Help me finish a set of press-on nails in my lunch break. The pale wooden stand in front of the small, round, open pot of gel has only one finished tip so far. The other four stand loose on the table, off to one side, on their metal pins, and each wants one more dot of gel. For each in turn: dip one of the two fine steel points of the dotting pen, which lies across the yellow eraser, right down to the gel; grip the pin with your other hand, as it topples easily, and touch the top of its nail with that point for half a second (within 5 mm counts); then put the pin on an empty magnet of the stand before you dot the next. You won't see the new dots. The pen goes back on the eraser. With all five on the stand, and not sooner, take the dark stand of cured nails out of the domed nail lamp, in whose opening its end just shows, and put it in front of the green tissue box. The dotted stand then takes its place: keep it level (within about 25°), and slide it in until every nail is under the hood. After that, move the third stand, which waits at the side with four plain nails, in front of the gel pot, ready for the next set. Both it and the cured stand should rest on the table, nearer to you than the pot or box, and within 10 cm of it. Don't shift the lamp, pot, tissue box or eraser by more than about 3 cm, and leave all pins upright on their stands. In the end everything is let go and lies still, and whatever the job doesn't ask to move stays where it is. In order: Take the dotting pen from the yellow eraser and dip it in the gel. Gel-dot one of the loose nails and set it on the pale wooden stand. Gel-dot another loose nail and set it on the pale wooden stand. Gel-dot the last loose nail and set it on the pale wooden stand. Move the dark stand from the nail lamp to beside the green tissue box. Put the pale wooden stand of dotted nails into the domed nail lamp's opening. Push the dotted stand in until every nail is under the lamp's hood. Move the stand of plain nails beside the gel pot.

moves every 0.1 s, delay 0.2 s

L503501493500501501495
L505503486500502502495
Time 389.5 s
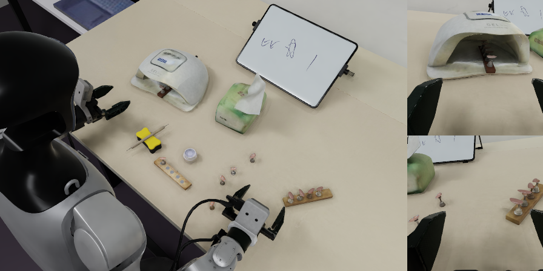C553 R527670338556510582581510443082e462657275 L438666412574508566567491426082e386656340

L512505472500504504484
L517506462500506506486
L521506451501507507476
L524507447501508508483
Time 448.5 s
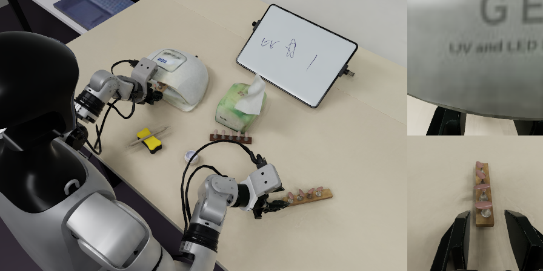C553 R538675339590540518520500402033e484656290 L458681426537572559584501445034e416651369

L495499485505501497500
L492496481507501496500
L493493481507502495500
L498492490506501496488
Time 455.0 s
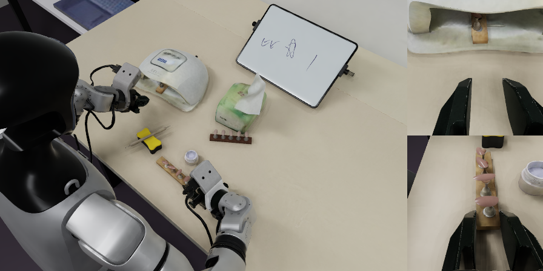C553 R483682354434541563569500572021e495645284 L451673414541565564583503444027e404655363

R503500500
R503501500
R503501500
R502500499
hold
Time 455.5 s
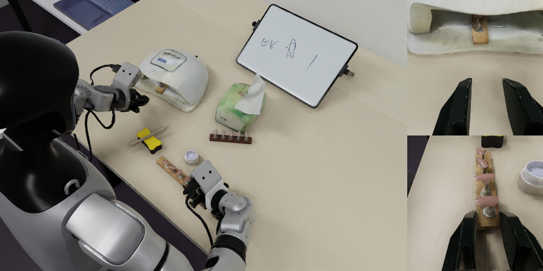C553 R483682354435541563570500572021e495645284 L451672414541565564583503444027e404655364

hold
hold
hold
R500500500500500500514
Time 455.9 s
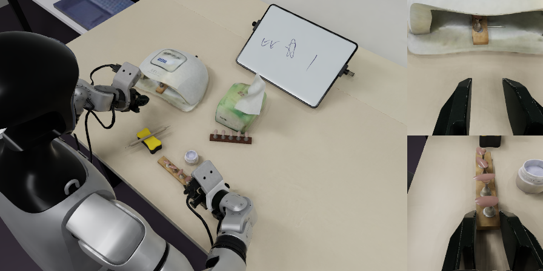C553 R483682354435541564570500571021e495645284 L451672414541565564583503444027e404655364

hold
R499499500501500500510
R499498501
R503493498
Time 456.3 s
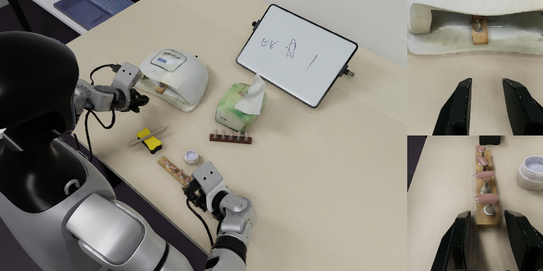C553 R484683354435542564571501571033e495645284 L451672414541565564583503444027e404655364

R507488495
R513478488
R516472484
R514473486
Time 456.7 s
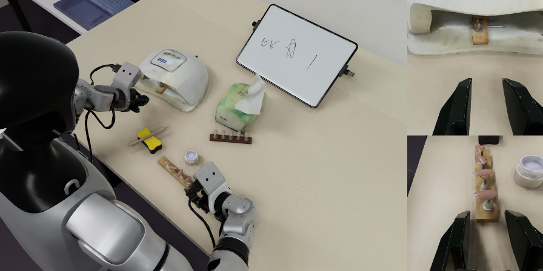C553 R486681352436543564571501570033e496643282 L451672414541565564583503444027e404655364

R512477491
R506486496
R503493499
R501497501
